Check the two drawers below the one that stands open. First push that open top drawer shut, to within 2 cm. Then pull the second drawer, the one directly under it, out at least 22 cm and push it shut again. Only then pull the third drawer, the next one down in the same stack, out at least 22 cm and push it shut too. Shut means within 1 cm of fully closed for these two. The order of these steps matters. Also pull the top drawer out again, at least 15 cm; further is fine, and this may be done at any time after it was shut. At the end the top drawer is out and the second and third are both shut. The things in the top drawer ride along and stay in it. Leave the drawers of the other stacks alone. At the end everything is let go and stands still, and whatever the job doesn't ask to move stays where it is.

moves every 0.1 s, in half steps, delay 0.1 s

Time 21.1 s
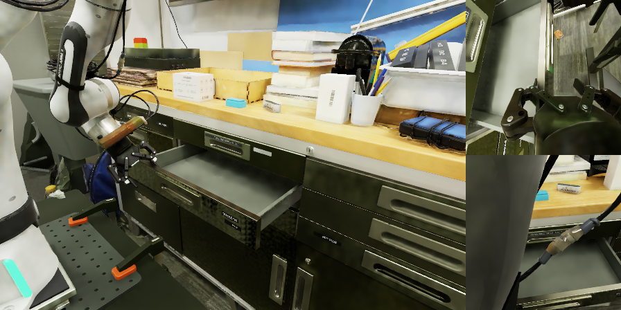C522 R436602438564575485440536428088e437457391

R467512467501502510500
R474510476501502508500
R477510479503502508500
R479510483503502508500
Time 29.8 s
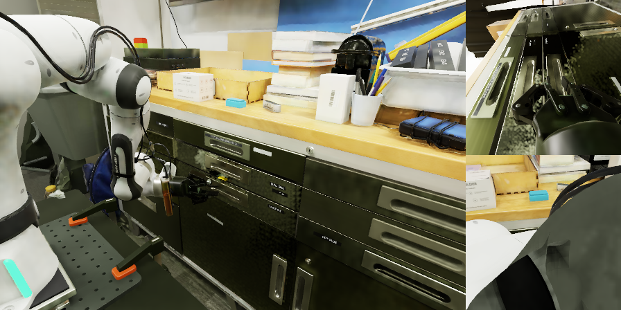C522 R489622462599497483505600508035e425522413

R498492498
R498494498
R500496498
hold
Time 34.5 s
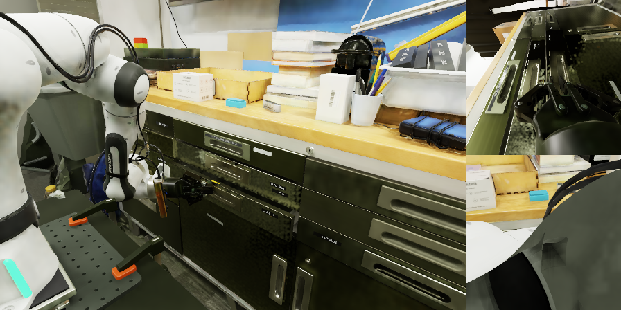C522 R484619458598494483508599507022e424520414

R471490456
R471492458
R471494458
R471496458
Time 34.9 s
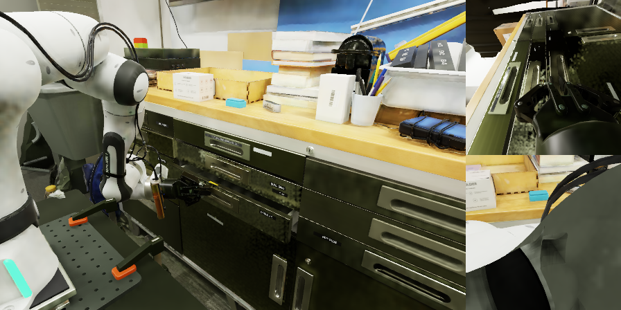C522 R482619456598494483508599507022e424519414

R474496459e488474504
R476496463e488476504
R479496465
R481496468
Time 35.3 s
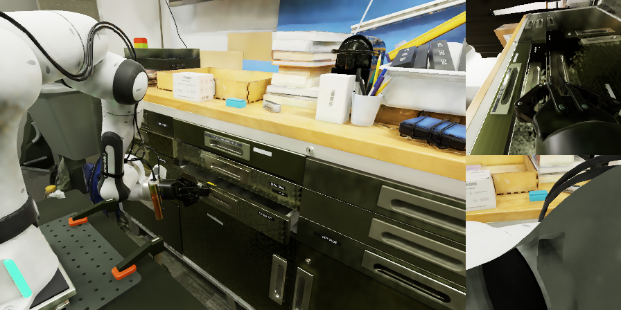C522 R481619455598493483508599507022e423518414

R483496470
R484496472
R486496474
R491496479
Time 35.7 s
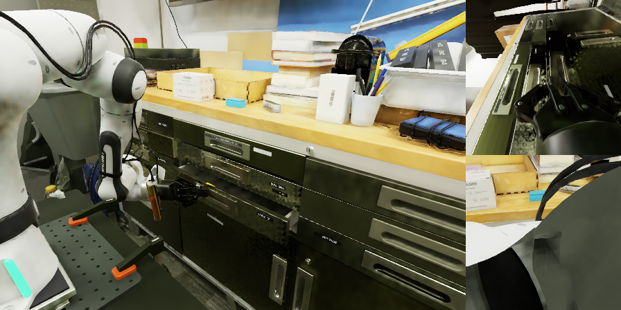C522 R479619453598494482508599507022e422517414

R496496486
R503496491
R508496497
R508496501
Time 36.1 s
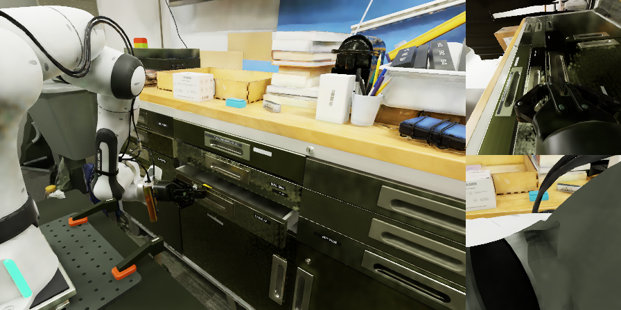C522 R478619451598495483506599508022e422516414

R508496501
R508496501
R508496501
R500490484487496508540
R491484465474490518540
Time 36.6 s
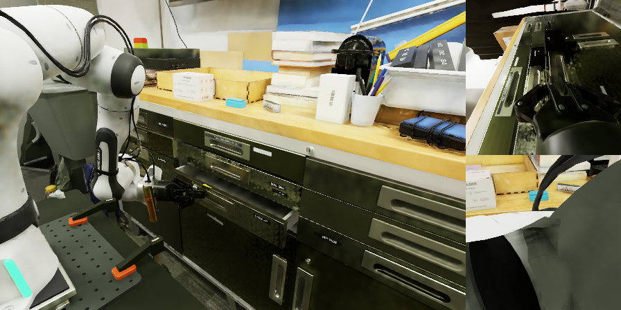C522 R478619451598496483506600508023e422513414

R479480479464484530540
R463488508459480538540
R454496541458476545540
R449502564460472546538
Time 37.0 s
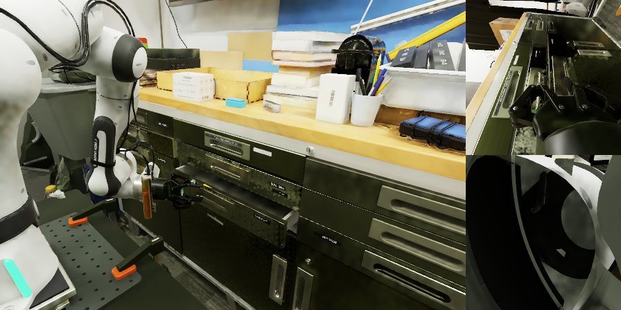C522 R476615447599505487494599490059e424503414

R450510572461472548529
R452516572461472548520
R452520572463474550512
R452522574463474550500
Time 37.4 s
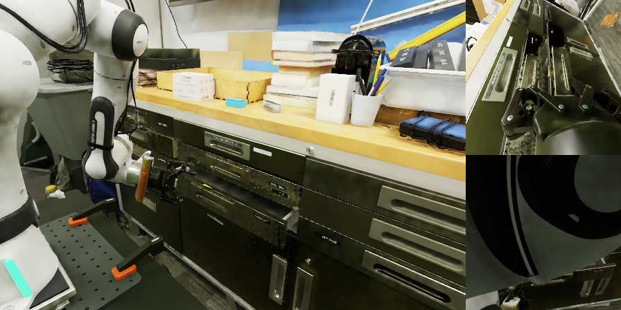C522 R471615454597523493476593473087e427492412

R450522574465474550500
R448522574467474549500
R455524563467476551500
R461526552467478551500
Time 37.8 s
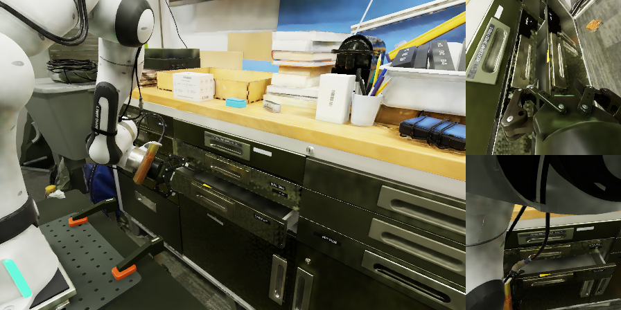C522 R465616462589546496458577453088e433484408

R471530539467480553500
R478532530469480553500
R479536523471484551500
R478538517471486547500
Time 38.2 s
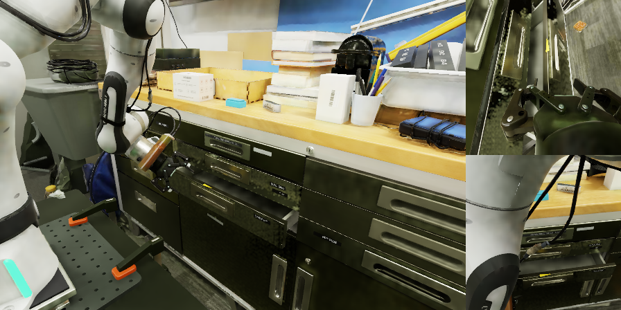C522 R463619464577563493446559440088e440480405

R472536514474488540500
R466534515475490534500
R462532516485492524500
R457536512492494517500
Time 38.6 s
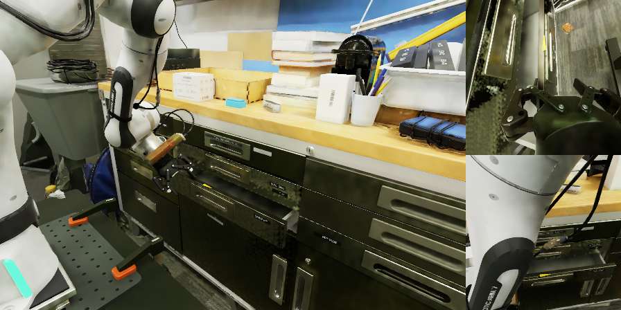C522 R463622461565574484439539431088e446480401

R453538507496494515500
R445538500498494512500
R440536493498494512500
R438536489498494512500
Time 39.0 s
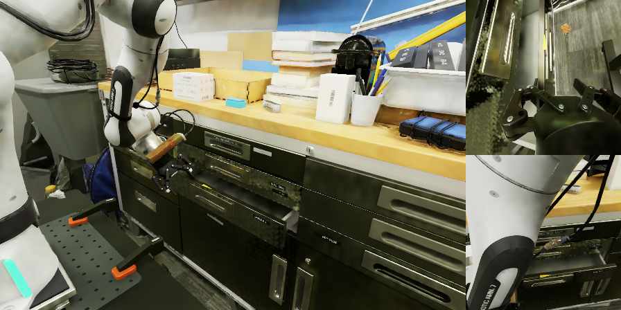C522 R462622460564575484439538430088e446479401

R435534483500496512500
R432530480501496510500
R429528472501496510500
R426526466501496510500
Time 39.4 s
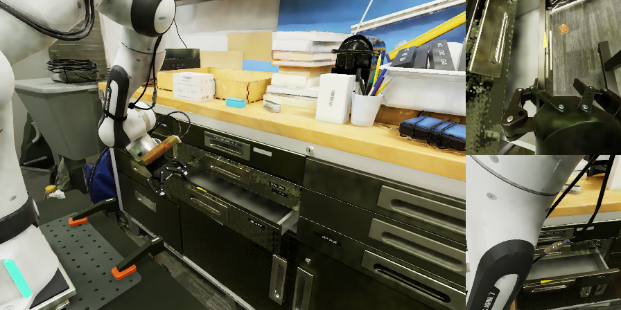C522 R456623455563575483439536430088e445478401

R417526456503496508500
R409526447503496508500
R419526457503496508500
R416526454503496508500
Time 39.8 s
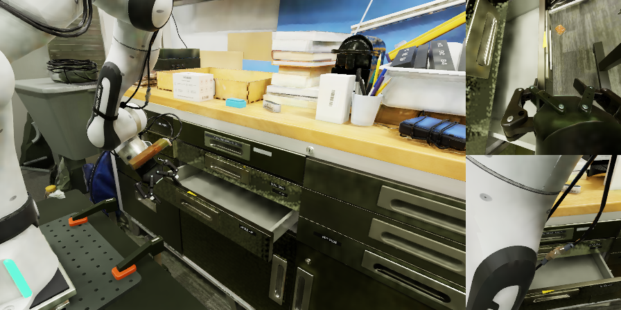C522 R450623448563576483438535430088e444476400

R416524454503496508500
R421522459503496508500
R424520465503496506500
R431520472503496506500
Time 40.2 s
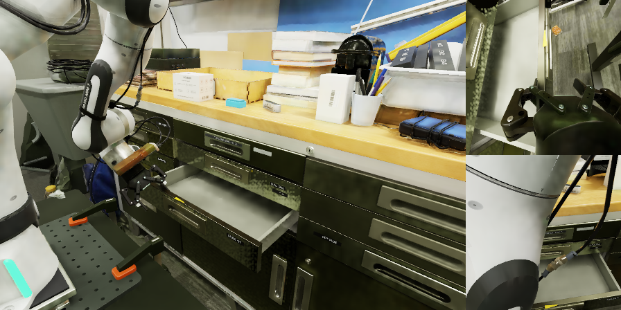C522 R442624439562576482438535430088e443474400

R438518479503496506500
R443516486503496506500
R451514497505496505500
R456512503505496505500
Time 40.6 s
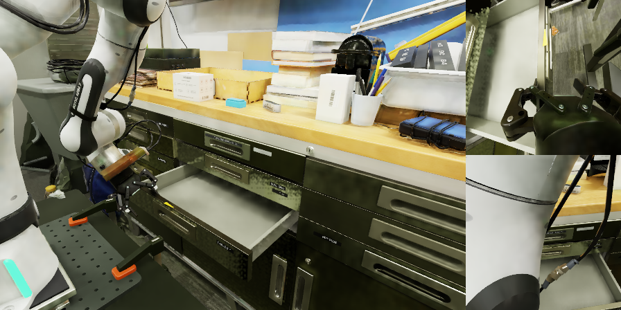C522 R436624432562576482438534429088e441473400

R460512506505496503500
R461512508505496503500
R463512508505496503500
R461512508505496503500
